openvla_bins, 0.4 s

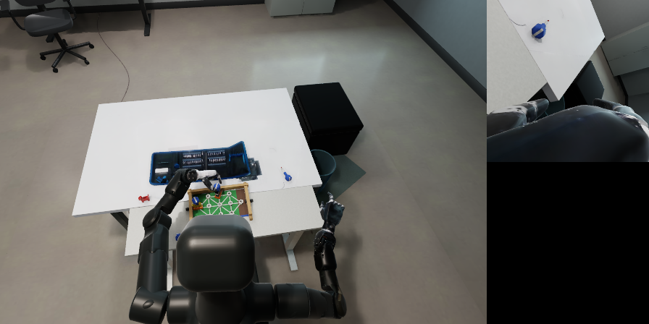R 387 173 1206, -19 -51 84, 41 -82 -40, 46, tips -34 82 169, -36 147 180, -33 94 115, -52 94 112, -70 99 108. L -129 125 1289, 54 74 41, 31 -62 72, 49, tips 3 84 165, 5 153 179, 14 99 111, 32 102 111, 50 107 111. Camera 1237, 2 -57 -82

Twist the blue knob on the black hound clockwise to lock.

53 141 125 111 153 54 155 128 128 128 128 128 128 128 128 128 128 128 128 128 128 128 128 128 128 128 128 128 160 128 128 128 128 128 128 128 128 128 128 128 128 128 128 128
